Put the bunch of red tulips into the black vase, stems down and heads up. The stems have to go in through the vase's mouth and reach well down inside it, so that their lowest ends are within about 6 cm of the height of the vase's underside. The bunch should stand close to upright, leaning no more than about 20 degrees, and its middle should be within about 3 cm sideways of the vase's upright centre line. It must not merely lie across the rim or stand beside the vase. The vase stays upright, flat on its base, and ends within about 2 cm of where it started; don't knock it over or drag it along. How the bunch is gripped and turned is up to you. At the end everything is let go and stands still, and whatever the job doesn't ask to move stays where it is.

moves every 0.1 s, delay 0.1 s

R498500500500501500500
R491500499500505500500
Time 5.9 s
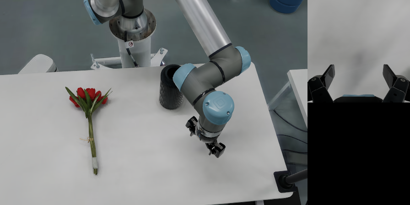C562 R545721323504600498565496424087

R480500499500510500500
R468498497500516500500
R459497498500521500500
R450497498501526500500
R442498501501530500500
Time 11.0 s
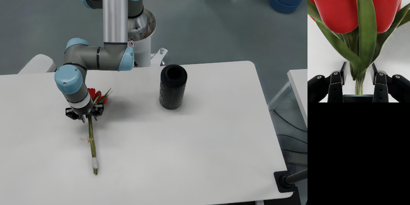C562 R440738353500600500402500482044

R500502501500500500470
R499502501500500500483
R500502501500500500487
R500502501500500500488
R500502502501500500488
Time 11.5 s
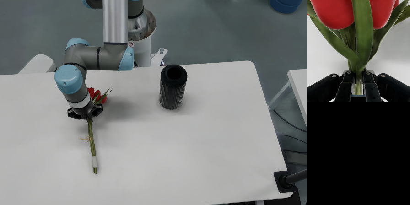C562 R440738353500600500402500482011

R500501502501500500489
R500501502
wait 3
R500496501
R500490501
R500481500
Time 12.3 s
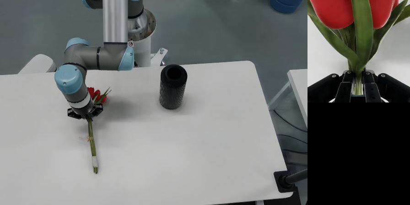C562 R440737354500600501402500482011

R500477500
R500484500
R500493500
hold
hold
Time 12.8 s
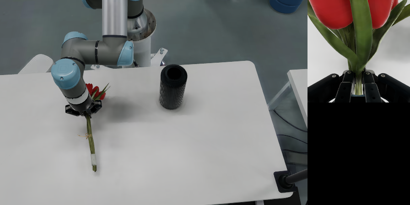C562 R440730354500600501402500482011

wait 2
R505496498501498502490
R511492497502497503490
R520484494504494506490
R525480493505494507490
R532473492506492510490
R535471492507491511490
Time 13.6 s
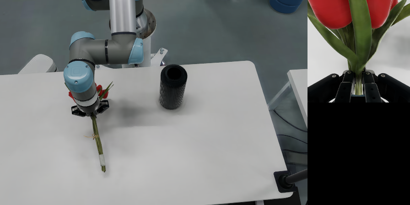C562 R447725352492600506403494475011

R540465493508489513490
R543464493509488513490
R546461495509488514490
R547459496510488514490
R547457499510487515490
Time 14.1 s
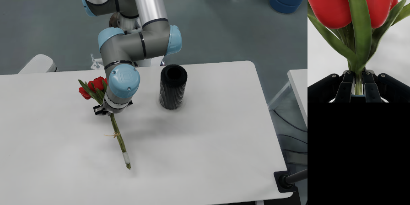C562 R465709349471594515412480457011

R547457501511487516490
R546456504510486516490
R546455506511487516490
R544454510511486516490
R544454512511487516490
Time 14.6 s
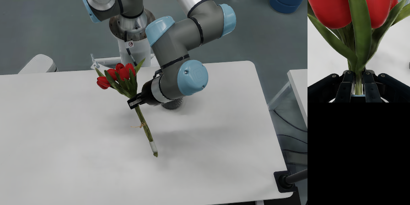C562 R484691350448583520428469438011

R542454516510486516490
R541454518510487515490
R539454522510486515490
R538454524511487516490
R536454528511486516490
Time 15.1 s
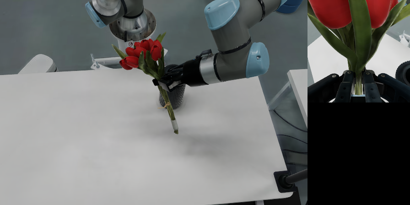C562 R505667359423561518453466418011

R535455529511487516490
R533455532510486515490
R533456533510487516490
R529460536510486516490
R526465536511487516490
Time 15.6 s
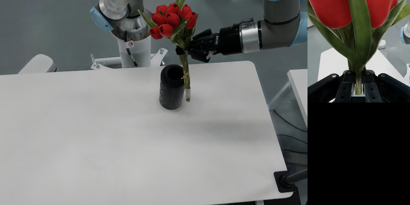C562 R520646373408538508480472406011

R516476530511487516490
R509482522511487516490
R502492511510487515490
R501496504510487515490
R500500500509489512490
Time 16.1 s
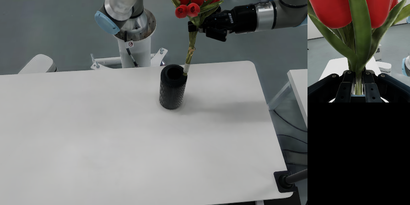C562 R526637383401514493505486401011

R500500500508491511490
R499499501504495506490
R499499500502498503490
hold
hold
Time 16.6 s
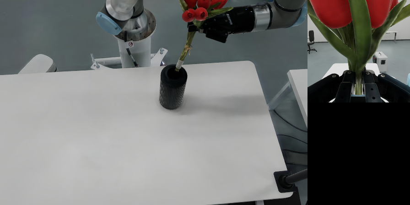C562 R526637383401503484516496401011

hold
hold
R498506501
R496512502499500500490
R495513502
R497512502
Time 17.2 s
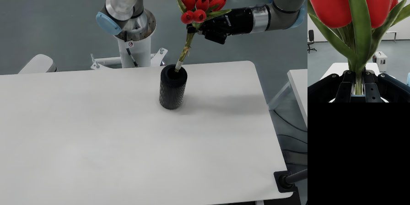C562 R525640383401503484516496401011

R498513501
R498516501
R498516500
R498516500
R497517500
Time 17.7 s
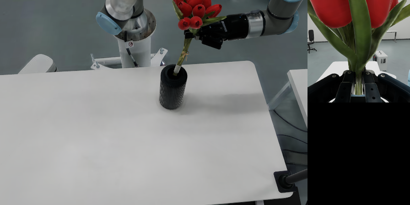C562 R524645384401503484516495401011

R497516501
R498515500
R498515500
R498517500499500501490
R498518500
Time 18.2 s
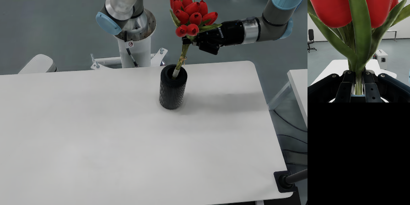C562 R523653384401503484516495401011

R498518500
R498517500
R498516500
R498516500
R498517500
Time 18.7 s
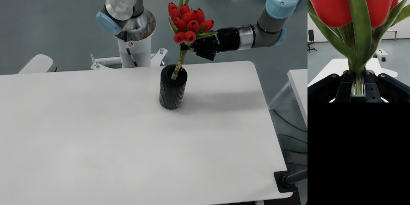C562 R522660384401502483516494402010

R498518500
R498518500
R498517500
R497517500
R498516499
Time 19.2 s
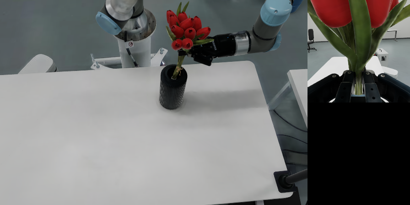C562 R522667384401502483516494402010

R498517499
R498517499
R497518500
R497517500
R498517500
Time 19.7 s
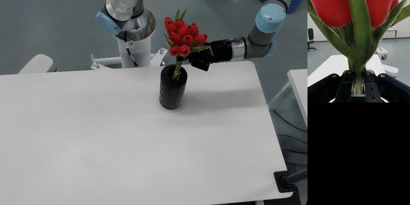C562 R521675384401502483516494402010

R498516500
R498515500
R498511500
R499510500
R499510500
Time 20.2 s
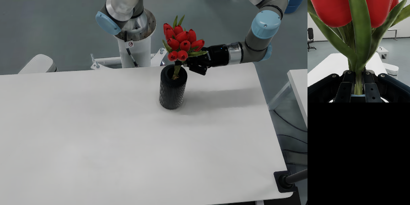C562 R520681384401502483516494402010

R498511500
R498510500
R498509500
R499508500
R499508499
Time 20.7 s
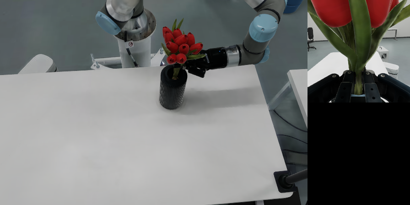C562 R520684384401502483516494402010

R499507499
R499507500
R499506500
R499506500
R499505500
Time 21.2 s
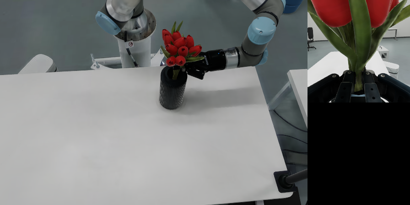C562 R519687384401502483516494402010

R499504500
R499504500
R499504500
R499504500
R499504500
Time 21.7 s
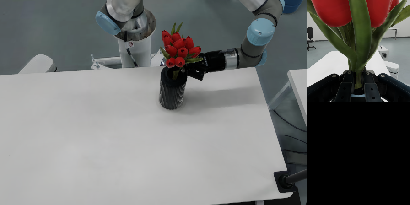C562 R519688384401502483516494402010

R499504500
R499504500
R499504500
R499504500
R499504500
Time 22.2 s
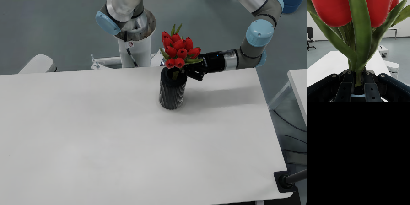C562 R519690384401502483516494402010

R499504500
R499503500
R499502500
hold
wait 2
R500501500500500500540
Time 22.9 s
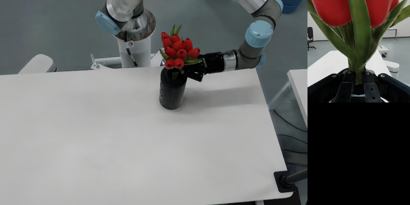C562 R519691384401502483516494402010

R500501500500500500540
R500501500500500500540
R500501500500500500539
R500500500500500500527
R500500500500500500514
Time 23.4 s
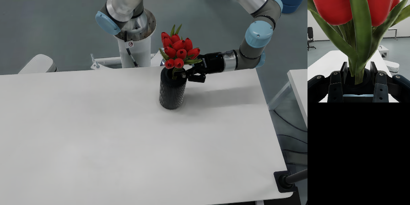C562 R519691384401502483516494402051

hold
hold
hold
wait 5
R505500501500500500528
R510500501500500500528
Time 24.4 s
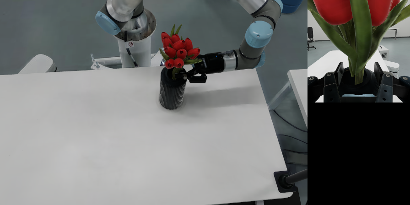C562 R519691384401502483516494402059

R514500502500500500527
R515500503500500500515
R522492504
R530484505
R540475507
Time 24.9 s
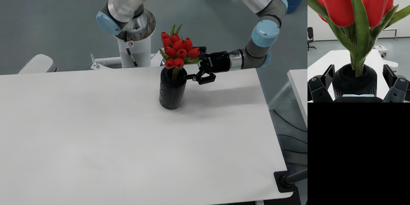C562 R525689385401502484516495401087

R544473508
R539476507
R531481505
R516491503
R508496502
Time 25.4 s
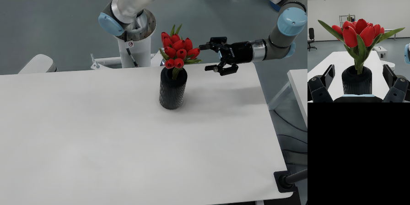C562 R540680387401502484516495401087

hold
hold
hold
hold
hold
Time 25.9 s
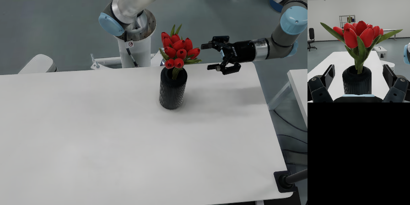C562 R542679388401502484516494401087

hold
hold
hold
hold
hold
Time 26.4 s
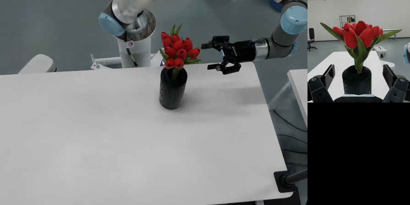C562 R542679388401502484516494402087

hold
hold
hold
hold
hold
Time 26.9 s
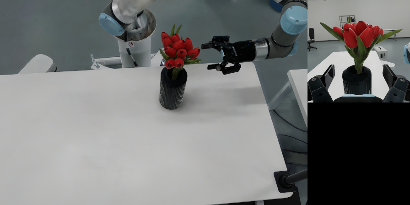C562 R542679388401502484516494402087

done
